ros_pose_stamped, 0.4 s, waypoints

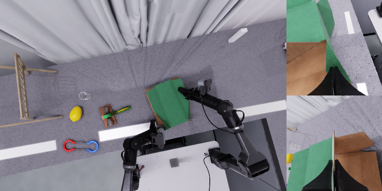R 477 -83 168, 56 64 -52, 14 -70 -70, 3. L 283 48 110, 7 -75 -65, -97 10 -21, 0. Camera 430 129 867, 8 -1 -100, -20 -98 0
right_pose: {position: {x: 0.4770, y: -0.0834, z: 0.1681}, orientation: {x: -0.871, y: 0.052, z: -0.301, w: 0.385}}
right_gripper: {position: 0.0027}
left_pose: {position: {x: 0.2828, y: 0.0480, z: 0.1095}, orientation: {x: 0.578, y: -0.702, z: 0.344, w: 0.235}}
left_gripper: {position: 0.0000}

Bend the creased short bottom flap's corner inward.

right_pose: {position: {x: 0.4771, y: -0.0843, z: 0.1594}, orientation: {x: -0.878, y: 0.047, z: -0.294, w: 0.375}}
right_gripper: {position: 0.0000}
left_pose: {position: {x: 0.2746, y: 0.0455, z: 0.1049}, orientation: {x: 0.575, y: -0.700, z: 0.346, w: 0.246}}
